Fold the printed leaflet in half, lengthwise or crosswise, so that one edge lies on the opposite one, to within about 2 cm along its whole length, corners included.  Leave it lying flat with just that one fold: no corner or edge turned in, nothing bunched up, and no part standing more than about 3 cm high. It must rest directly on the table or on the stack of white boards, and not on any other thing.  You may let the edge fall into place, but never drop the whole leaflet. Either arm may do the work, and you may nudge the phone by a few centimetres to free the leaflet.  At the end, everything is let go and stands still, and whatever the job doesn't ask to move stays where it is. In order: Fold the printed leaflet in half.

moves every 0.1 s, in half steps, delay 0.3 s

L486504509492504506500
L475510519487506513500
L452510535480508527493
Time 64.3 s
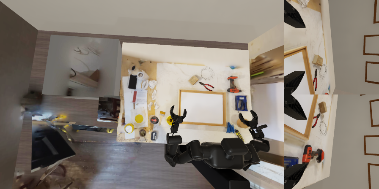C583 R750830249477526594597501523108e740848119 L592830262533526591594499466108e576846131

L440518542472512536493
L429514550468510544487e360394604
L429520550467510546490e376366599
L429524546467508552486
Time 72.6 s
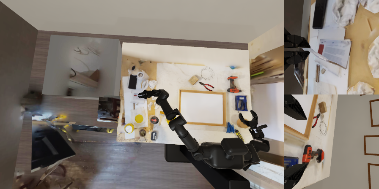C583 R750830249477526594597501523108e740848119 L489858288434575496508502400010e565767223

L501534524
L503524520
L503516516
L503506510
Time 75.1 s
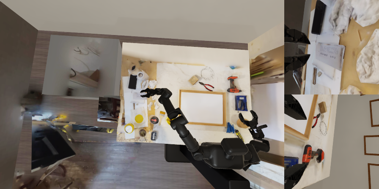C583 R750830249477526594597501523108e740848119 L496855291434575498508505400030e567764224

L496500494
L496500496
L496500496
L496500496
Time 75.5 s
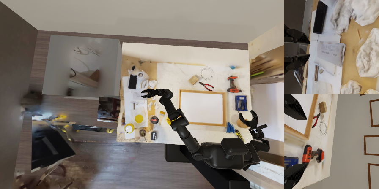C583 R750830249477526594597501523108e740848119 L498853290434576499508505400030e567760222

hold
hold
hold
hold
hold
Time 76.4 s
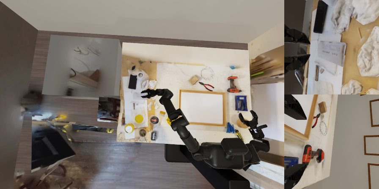C583 R750830249477526594597501523108e740848119 L497852289434575498508505400030e567760222

hold
hold
hold
hold
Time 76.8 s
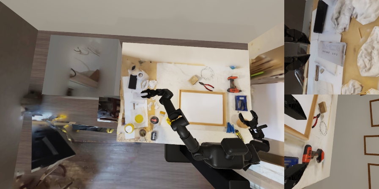C583 R750830249477526594597501523108e740848119 L497853289434575498508505400030e567760222

hold
hold
hold
hold
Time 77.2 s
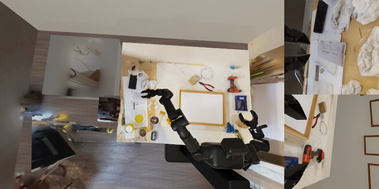C583 R750830249477526594597501523108e740848119 L497853289434575498508505400030e567760222

done
